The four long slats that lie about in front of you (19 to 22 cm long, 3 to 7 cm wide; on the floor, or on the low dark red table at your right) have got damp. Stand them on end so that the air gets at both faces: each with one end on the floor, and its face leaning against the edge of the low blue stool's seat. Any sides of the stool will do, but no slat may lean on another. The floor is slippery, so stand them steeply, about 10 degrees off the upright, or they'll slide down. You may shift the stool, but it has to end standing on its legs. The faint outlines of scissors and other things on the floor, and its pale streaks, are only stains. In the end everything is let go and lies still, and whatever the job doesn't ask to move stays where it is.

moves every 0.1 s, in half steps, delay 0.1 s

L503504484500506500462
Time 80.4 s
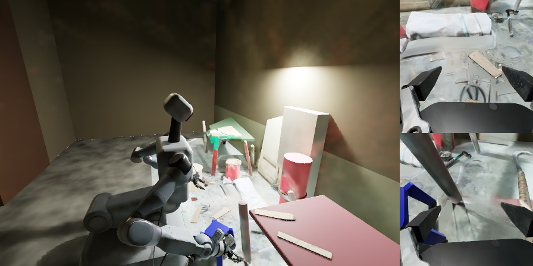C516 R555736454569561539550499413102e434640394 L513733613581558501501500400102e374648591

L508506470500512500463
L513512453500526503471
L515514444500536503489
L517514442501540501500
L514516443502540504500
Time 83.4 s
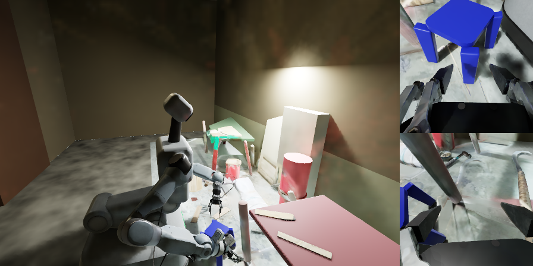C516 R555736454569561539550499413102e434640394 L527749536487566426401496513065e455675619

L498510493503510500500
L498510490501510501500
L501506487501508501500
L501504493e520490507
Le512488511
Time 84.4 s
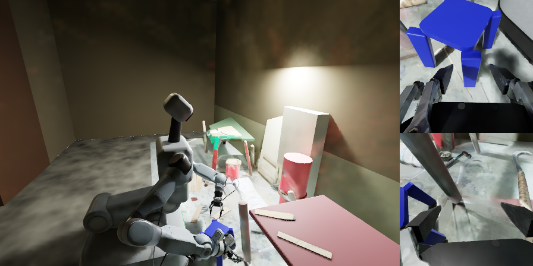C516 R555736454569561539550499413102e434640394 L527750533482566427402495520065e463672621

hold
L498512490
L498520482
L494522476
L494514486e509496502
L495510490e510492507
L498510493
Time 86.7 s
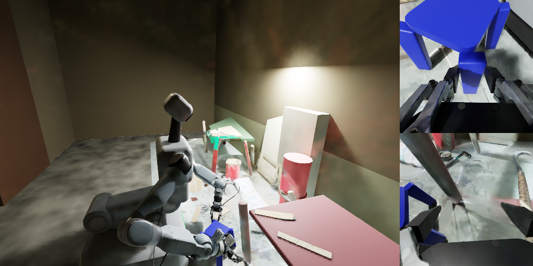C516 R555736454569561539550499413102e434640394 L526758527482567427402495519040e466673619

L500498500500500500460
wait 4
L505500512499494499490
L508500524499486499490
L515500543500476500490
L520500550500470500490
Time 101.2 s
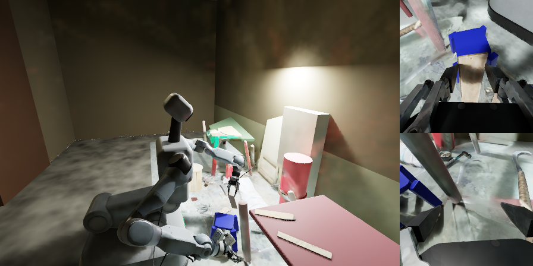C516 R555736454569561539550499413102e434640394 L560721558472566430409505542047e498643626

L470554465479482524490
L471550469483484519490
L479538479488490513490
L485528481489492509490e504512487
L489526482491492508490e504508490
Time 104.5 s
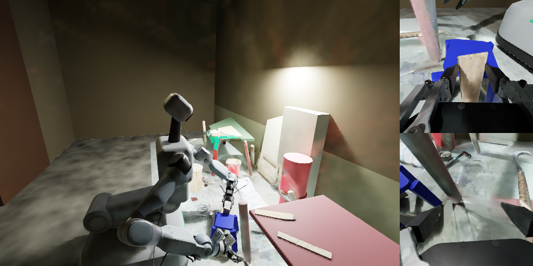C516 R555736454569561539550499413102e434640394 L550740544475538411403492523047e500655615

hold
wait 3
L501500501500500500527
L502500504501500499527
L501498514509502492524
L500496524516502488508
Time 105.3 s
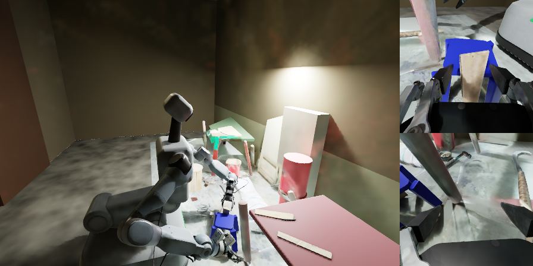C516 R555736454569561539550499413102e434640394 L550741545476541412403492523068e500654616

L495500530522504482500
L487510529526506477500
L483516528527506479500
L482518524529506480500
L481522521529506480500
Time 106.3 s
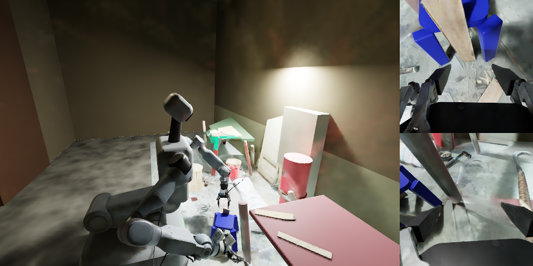C516 R555736454569561539550499413102e434640394 L546754563495585447406513531072e488636637

L478530518530508484500e481500510
L478530515530506484500
L477530514530508484500
L473532516529510486500
L473534516530512487500
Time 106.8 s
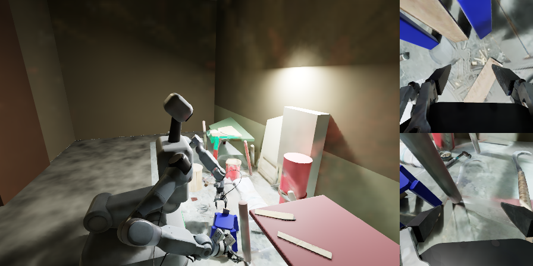C516 R555736454569561539550499413102e434640394 L543762571507597475410517541072e486635639

L474536514532512488500
L472536510531514490500
L470536513531516490500
L470536513532518491500
L468538512531518493500
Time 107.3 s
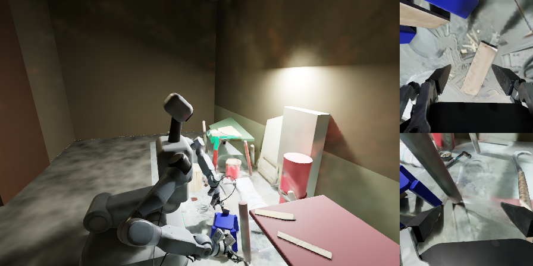C516 R555736454569561539550499413102e434640394 L539771577519598503418514556072e490638634

L474538509528520493500e519538466
L472536510527520494500e511542470
L478528504518512498500
L484524499511510499500
L495520503510508498500
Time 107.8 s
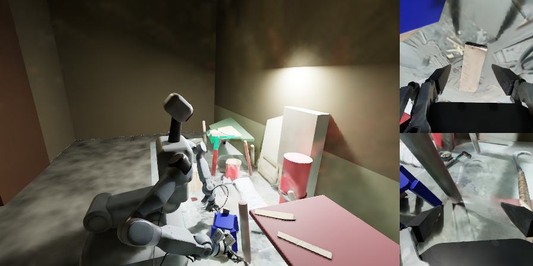C516 R555736454569561539550499413102e434640394 L534778580527594521428505569072e495646627

L490520505510506498500e485532490
L492520500508506497500e477534493
L487520499506504500500
L492518500506504500500
L496516502507506498500e485526492
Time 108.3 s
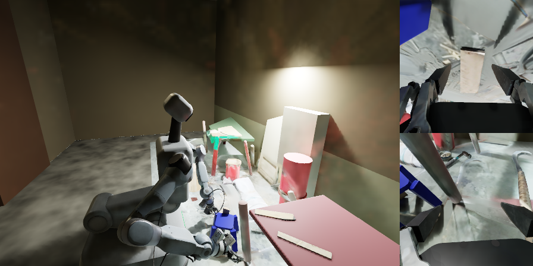C516 R555736454569561539550499413102e434640394 L533782580531592526433502574072e493651625

L493512502506504500500e474528499
L492508500
hold
hold
hold
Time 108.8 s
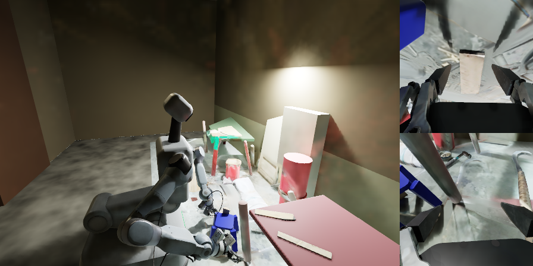C516 R555736454569561539550499413102e434640394 L533784580532591528434500575072e491655624

hold
L499506501
L497512500
L499514499
L498514496e470524500
L500514497e465526501
L494514500
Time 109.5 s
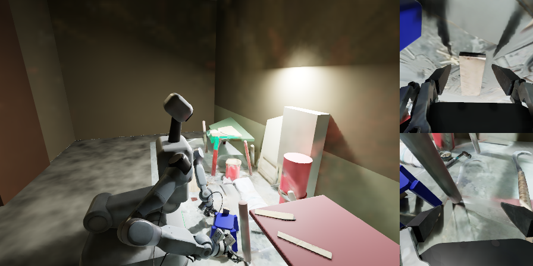C516 R555736454569561539550499413102e434640394 L533786580532591528435500576072e488657623

L500510500
L501506499
L500506497e476516500
L501506496e470520500
L496510499
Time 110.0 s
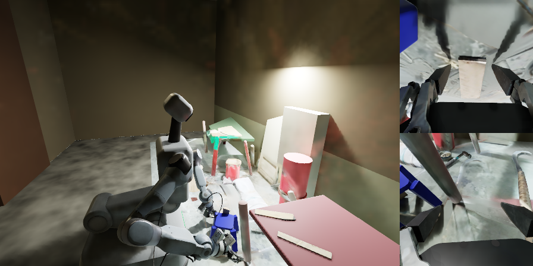C516 R555736454569561539550499413102e434640394 L532788581532591528435500576072e484661623

L499508499
L500500500
L500500500
hold
hold
L496498499500500500460
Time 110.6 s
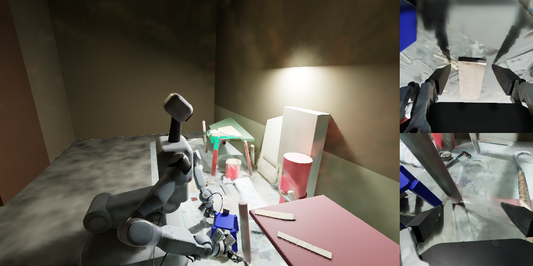C516 R555736454569561539550499413102e434640394 L533789581532591528434500575072e482662623

L494496497500500500460
L494498497500500500460
L496500496500502500460e489506501
L496500496500502500460e489506501
L496500496497500500460
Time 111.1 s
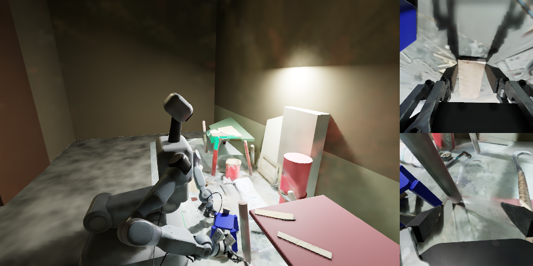C516 R555736454569561539550499413102e434640394 L532788581532590528435500576047e482662623

hold
hold
hold
hold
L498484496496496499490
L498468493493494499490
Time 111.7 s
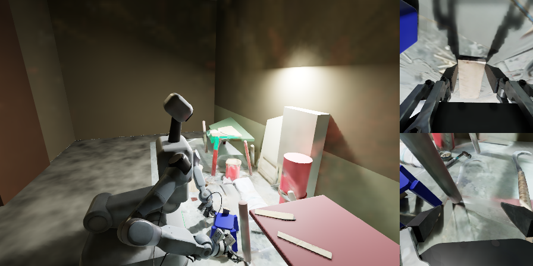C516 R555736454569561539550499413102e434640394 L532788580532591527434501575047e480662625

L498450487484486497490
L499440480474480493490e439484542
L494436476470478492490e423486544
L486440471467476495490
L487442470467476495490
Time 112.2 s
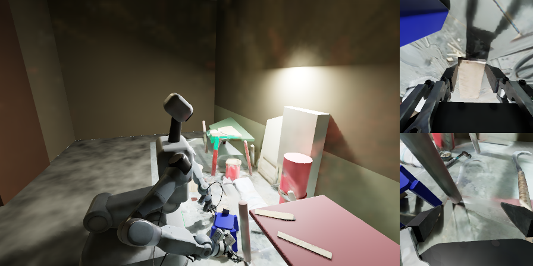C516 R555736454569561539550499413102e434640394 L529776576531594514424516563047e469658633

L490444475468476493490
L487450475470476495490e426488523
L486452474470476495490e423490517
L486454471469476496490
L487456475469476496490
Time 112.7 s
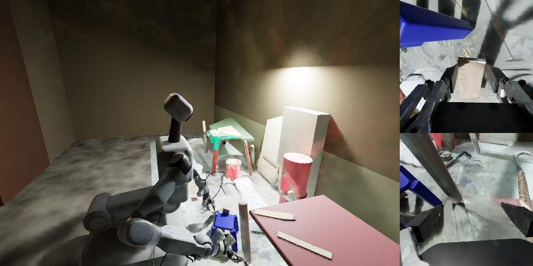C516 R555736454569561539550499413102e434640394 L525764569534594495414533538047e452653639

L490456478470476495490
L487460478470474497490
L487462475472474499490e442486505
L489462477473476497490e442488502
L487464475470476497490
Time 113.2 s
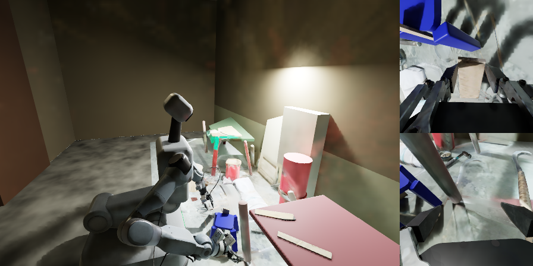C516 R555736454569561539550499413102e434640394 L522753562539589478409541507047e439648642

L487466478470474497490
L489470479472474499490
L487472475473474500490
L492474476473474500490
L490474475473474500490
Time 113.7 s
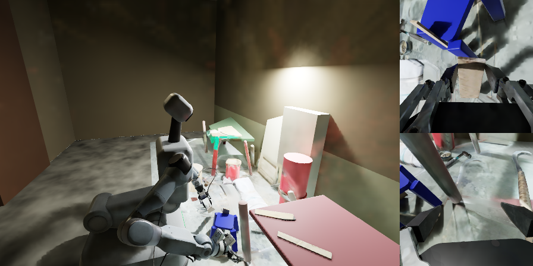C516 R555736454569561539550499413102e434640394 L519745555546581465412539474047e429644643

L492478476474472499490
L491478474473472500490
L491482471473472500490
L496482472476470500490e465514482
L495488469475470501490e465522476
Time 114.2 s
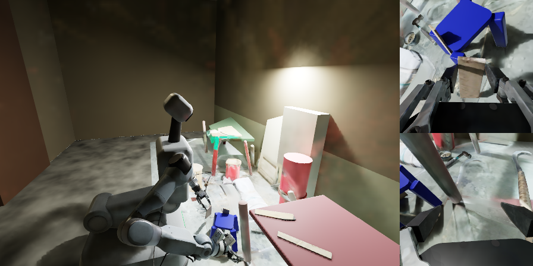C516 R555736454569561539550499413102e434640394 L517740549557572459423529444047e423643641

L498488469475468501490
L503496473476468500490
L504498469477468498490
L508506473479466500490
L511510470480466501490
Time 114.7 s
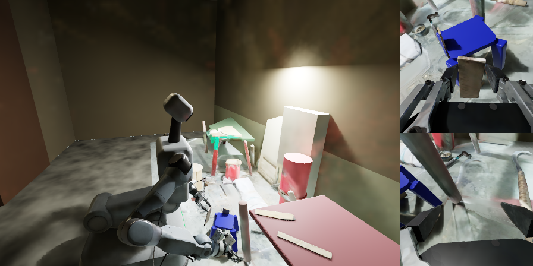C516 R555736454569561539550499413102e434640394 L518737541568563463443514419047e415651633

L518518471482466500490
L521520470483468498490
L512518484490478499490
L511518491494486500490
L515516492496488499490
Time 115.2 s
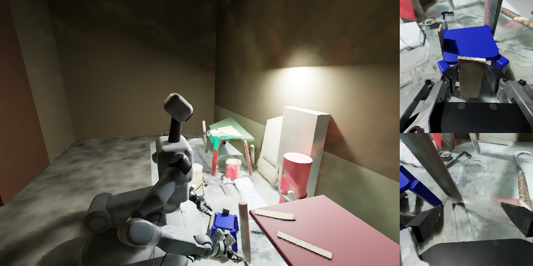C516 R555736454569561539550499413102e434640394 L523740534577557473465502406047e409664620

L518514492496490499490
L514512494497492497490
L514510496497492497490e493518472
L511510494497492500490
L511510497497492500490
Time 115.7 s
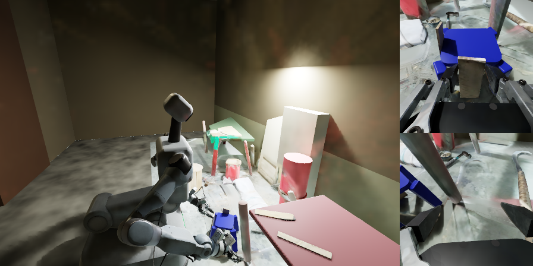C516 R555736454569561539550499413102e434640394 L526743532580555477473498404047e408669613

L511510497499494499490
L508508500
L504504501
hold
hold
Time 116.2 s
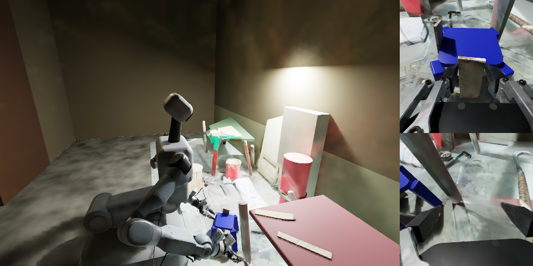C516 R555736454569561539550499413102e434640394 L528744531581555479476497403047e408671609

hold
L504504501
L504510501
L503510500
L500508500
L499508499
L500500500
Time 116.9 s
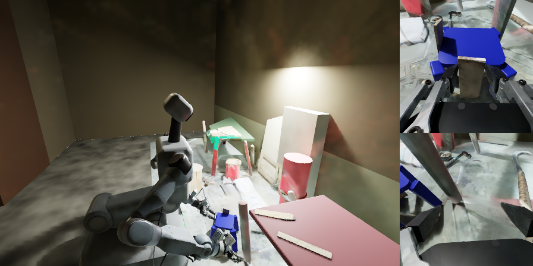C516 R555736454569561539550499413102e434640394 L529745531581554479477497403047e408672609

hold
hold
hold
hold
R492498515496492499469 L500500503499500499516
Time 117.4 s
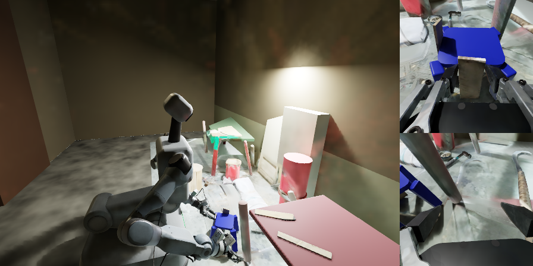C516 R555736454569561539550499413102e434639394 L529745531581555479476497403047e408672609

R486494528493484499469 L500498503499500499516
R476490548487474499477 L495492512500500500514
R471488560484468499494 L491484519500500500505
R468484566484466499500 L488470532493498496500
R468484566484466499500 L485460538487498494500
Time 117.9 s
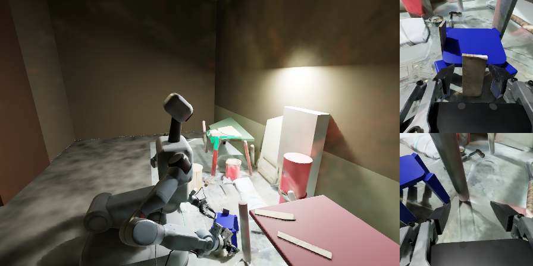C516 R551734463562565545565490425071e439636390 L528743534581554478477496403061e407669612

R471484560487468499500 L474456541496500499500
R475484555490470499500 L465450539504500501500
R480486544492476500500 L469452529504500501500
R480482549490474499500 L471452530504502501500
R476478557487468499500 L471448538
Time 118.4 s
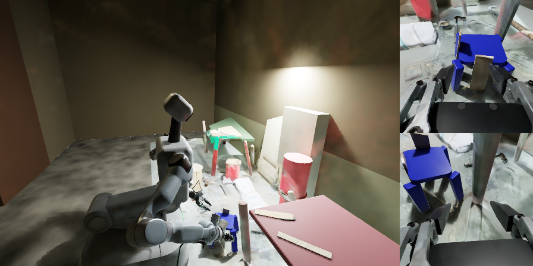C516 R544731475550570551582482445071e450632384 L521733544581554478477496403061e403656622

R483480546493476499500 L480462528e489452528
R484478548493476499500 L492482509e490482505
R477480552489468501500 L499494501
R478466566489462498500
R478466566487460499500
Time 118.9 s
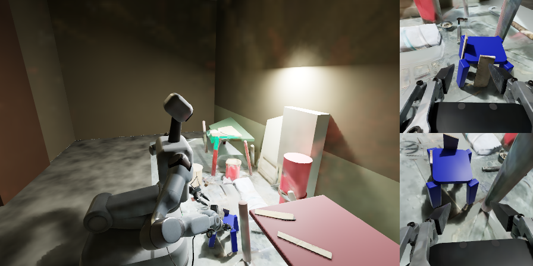C516 R539727487536576555593478470071e464630381 L517727548581554478476497403061e402648628

R478460566489460501500
R485456565490460499500
R488454562492460500500
R492450560492460500500
R500442557493462499500
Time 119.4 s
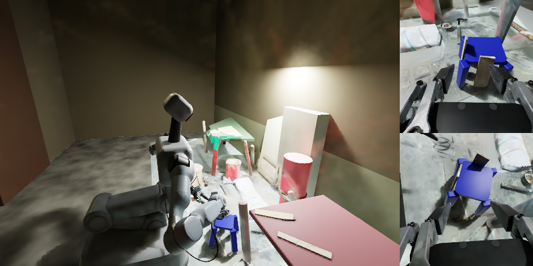C516 R533718501514583555598480507071e484634382 L517727548581554478476497403061e402648628

R505436558494462500500
R513432549496464499500
R525430541497466497500
R524446527497476497500
R532446515495482493500
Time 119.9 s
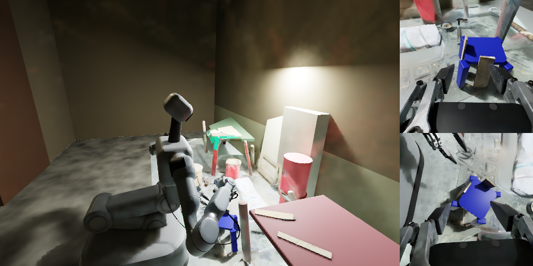C516 R533703512495586551591482538071e502646391 L517727548581554478476497403061e402648628

R536442505491480492500
R544432505491478489500
R532456507495488490500e557466511
R535460497494490486500e550448501
R540458477483488483500
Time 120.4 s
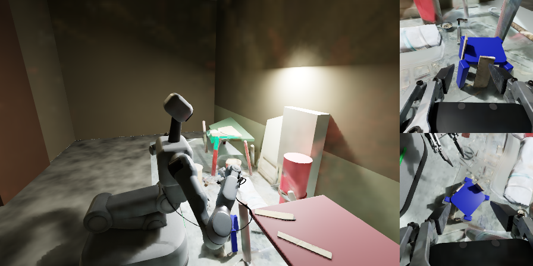C516 R540691513493589545582480553071e517644397 L517727548581554478476497403061e402648628

R547450480486488480500
R548452479485488478500
R551454470480488474500e547428504
R537466479486492480500e534428498
R537470471483494480500
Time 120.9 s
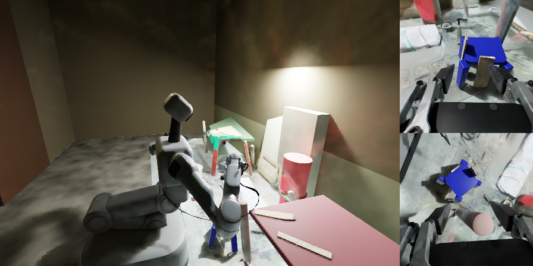C516 R551680507506595531572474564071e528632399 L517727548581554478476497403061e402648628

R539470462477490477500
R551466455474488472500
R550468450471488472500
R545472446471488472500e510394501
R546476445470488473500
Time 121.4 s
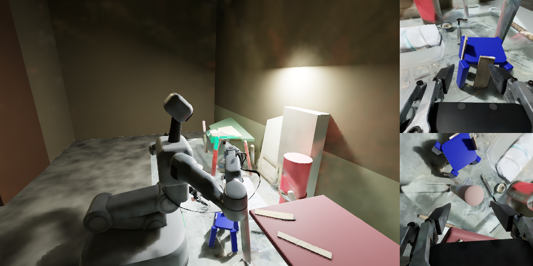C516 R562673497524596513560475575071e533611399 L517727548581554478476497403061e402648628

R546480442469486475500
R543484442470484476500
R541490440470484476500
R539496438470484479500e484452497
R519498464482490490500
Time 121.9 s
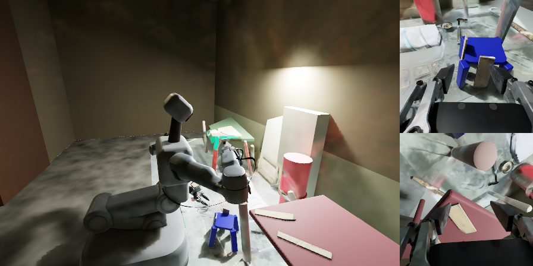C516 R574669482545589493545484588071e532594399 L517727548581554478476497403061e402648628

R517502469487490491500
R524504465484486488500
R519510461484486491500e481478491
R507506477490492496500e487466499
R507504480491494495500
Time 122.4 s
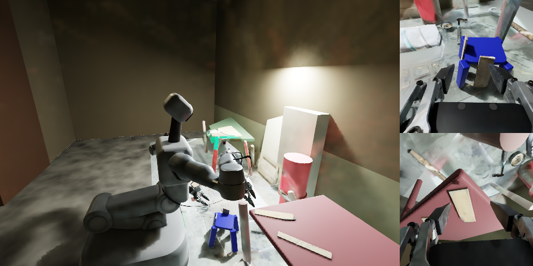C516 R579670474554583487534493594071e528589397 L517727548581554478476497403061e402648628

R510508482493490493500
R506512481493490496500
R503510484494494497500e489480498
R504506490496494496500e492470503
R506504487496494496500
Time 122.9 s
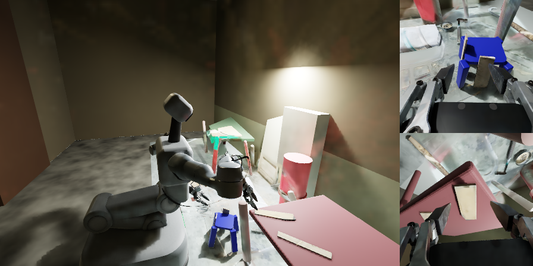C516 R582671470559580486528497596071e526587395 L517727548581554478476497403061e402648628

R505506488494494497500
R505506488494494497500
R501504493e495478503
R498504496e496478504
hold
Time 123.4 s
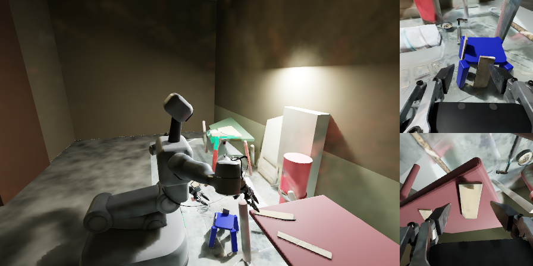C516 R583673467561578485524500597071e524584395 L517727548581554478476497403061e402648628

hold
hold
hold
R503502503
R507506504
R510510501
